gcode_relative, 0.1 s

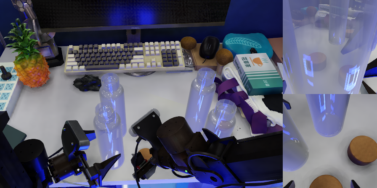R 315 9 61, 60 46 -65, 62 -79 1, 63. L 327 103 76, 44 -89 -9, -89 -45 2, 83. Camera -25 56 625, 69 -8 -72, -11 -99 0

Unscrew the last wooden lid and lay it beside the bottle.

T1 G91 G1 X0.1 Y0.3 Z13.6 A-0.1 B0.1 C1.0 S63.9
T2 G91 G1 X-0.3 Y1.5 Z0.2 A-0.1 B0.0 C0.2 S87.8
